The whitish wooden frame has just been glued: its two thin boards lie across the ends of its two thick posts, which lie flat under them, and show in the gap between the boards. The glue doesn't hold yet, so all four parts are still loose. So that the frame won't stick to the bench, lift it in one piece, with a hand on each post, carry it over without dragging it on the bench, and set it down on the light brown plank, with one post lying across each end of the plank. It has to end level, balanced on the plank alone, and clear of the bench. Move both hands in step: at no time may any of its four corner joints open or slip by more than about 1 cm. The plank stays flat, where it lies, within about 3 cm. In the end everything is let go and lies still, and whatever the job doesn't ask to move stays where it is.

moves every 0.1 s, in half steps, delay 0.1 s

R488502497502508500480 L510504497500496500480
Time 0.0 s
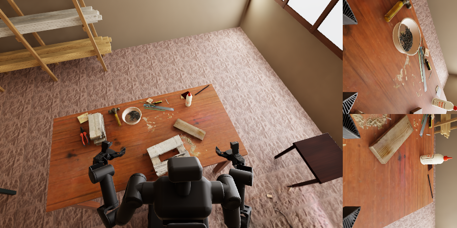C558 R595809373478558578596499528108e590796248 L403811372531559574593499463109e422793254

R477502493502516498480 L521508492500490500480
R455506486504522500483 L536514486502486500483
R445506485504528500492 L544516485502484500492
R429512483503530504500e424494464 L555520480500482498500
R417514486501530506500e456486464 L559520479500482498500
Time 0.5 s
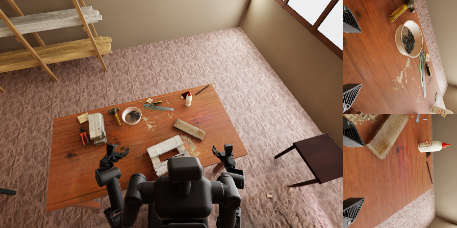C558 R589809371496556583600495508088e578797244 L410814369521559578596500474088e432795250

R417520488497526506500 L561522477500482498500e560496455
R416520492497522506500 L561522477500482498500e554488452
R438514496497512506500 L543516481498490500500
R441518501495506507500 L542514483496490498500
R439518507493508507500e500518534 L545516481498486500500
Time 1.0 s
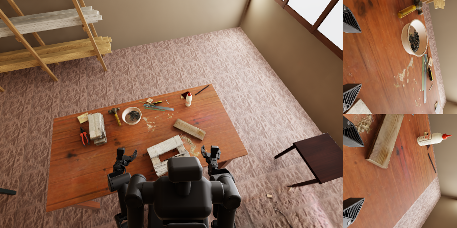C558 R572813369511557581599499487088e571796242 L421818365509559580599500488088e446795241

R447514508495504507500 L544512485498490498500e520482468
R450514512493498507500 L542514483496490498500e510480467
R440522513489496511500 L543516479496488502500
R450514516493496509500 L544514483498492498500
R454516517489492509500 L546514483496492498500
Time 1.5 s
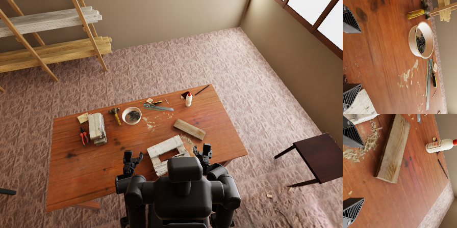C558 R558818370508564576599505486088e570800251 L431822361500560580600500500088e452791234

R440522517484486514500e511522574 L549516480494486497500e501478472
R463514520489492509500 L546512483497492496500
R468516518487486505500 L545512481494492497500
R444522515481478510500e510514586 L549514478492486499500
R445522520477474507500e512510602 L568516474490486497500
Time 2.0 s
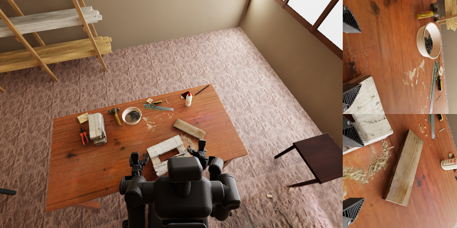C558 R545824372492574567599513497088e572804266 L440825357491563577599500512088e454787229

R450522516476472501500 L568518474491486495500
R452518512478472497500 L569516476489484495500
R449516508480470496500e634470605 L565516476489484495500
R464520498484470486500 L567514480487486494500
R468516494486470482500 L563514479487484494500e499520524
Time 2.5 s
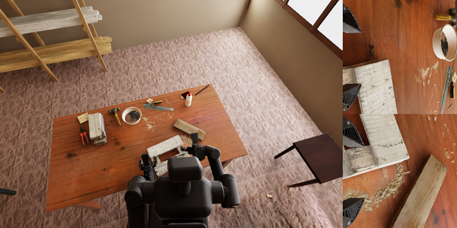C558 R531829373477586546597516518088e585802290 L455829350481571568596499527088e457787228

R478508497492482487500e565452578 L539506491493492495500
R488506501495486487500e542458566 L535508492493494495500
R483506494494482487500 L529506489490490497500e501518524
R486504498497486490500 L531504496492494497500e493516521
R490502501499490492500 L523504497494496497500
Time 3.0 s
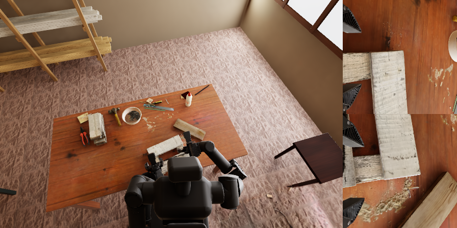C558 R525832371480591535594508533088e599792308 L464831346477578559593499537088e458791233

R490504497497492492500e515470538 L521504494494494497500
R494500499499494494500e520468537 L517502496496496498500e488508513
R496500500501494494500 L514502500496498498500e484510514
R496500498499494494500 L512502497496496500500
R492502497498494496500e511474529 L514502498496496498500
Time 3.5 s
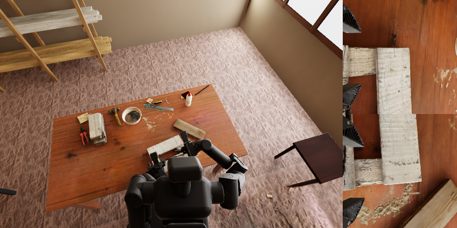C558 R523832370483593532592504538088e601787315 L468832345476581554591500541088e457793237

R492500499500494496500e514468532 L514502498e484508514
R500500502501494494500 L510502497496498500500e472510517
R496500500499494494500 L510502497496498500500
R496500500500496496500 L512502499496496498500
R494498499e509476521 L508502499e491506509
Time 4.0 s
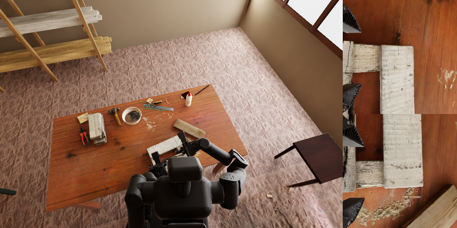C558 R522833370485594531591501542088e602782320 L471832344475583551590500543088e455795239

Re512476518 L506500501e483504508
R505498505 L500500502
hold
hold
hold
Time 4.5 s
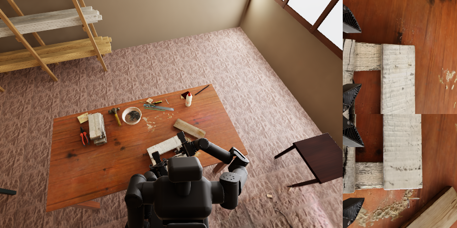C558 R521833369485594531590500543088e603780323 L471832344475583550590500544088e454796241

hold
R500510504 L495512507
R497522510 L488522515
R496534514498498498500e500486516 L483534522e462506515
R493540511e498484518 L483538524502502502500e455506521
R502524514 L488526517
R503522508 L493522511
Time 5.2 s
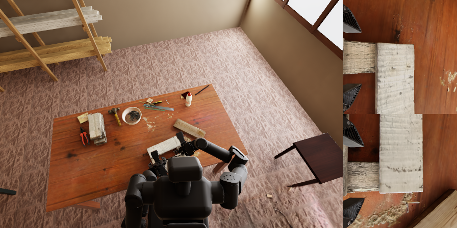C558 R520839372485594530590500544088e603778324 L469839348476583551590500544088e448797244

R497522508 L492522515
R495524505 L490522513e478504515
R496516500e501490508 L493512509e474502513
R498514500e505488511 L497510506
R501510506 L499512506
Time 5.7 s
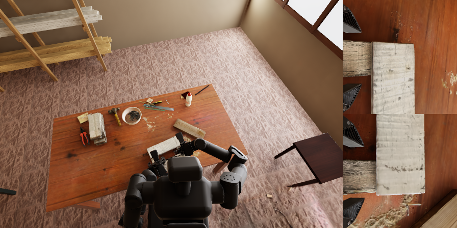C558 R519844373485594530590500544088e602778325 L467843351475583551590500544088e444798246

R501510506 L499512506
R500508504 L497508506
R498508504 L497508506e483502510
R496510503 L497508508e480502512
R496510502 L499510506
